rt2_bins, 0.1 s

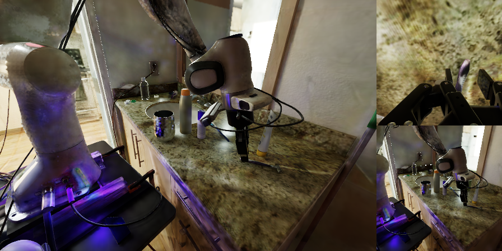R 403 -375 28, 10 -25 -96, 93 37 0, 40. Camera -18 -507 327, 66 61 -44, 68 -73 2

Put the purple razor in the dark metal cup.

0 128 128 127 128 128 128 140
